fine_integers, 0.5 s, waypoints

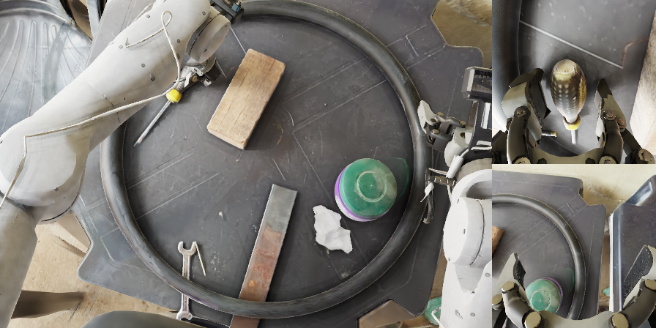R 560 -242 251, 80 13 -59, 16 -99 0, 121. L 580 190 10, 8 7 -99, -33 -94 -9, 55. Camera 221 -25 1073, 20 6 -98, 31 -95 0
56001,-24236,25120,-27261,-2162,-13898,12060,57980,18961,1025,-30117,5138,-962,5536

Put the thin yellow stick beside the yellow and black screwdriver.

56001,-24236,25120,-27261,-2162,-13898,12060,57784,18950,4727,-30075,5583,-1001,5632
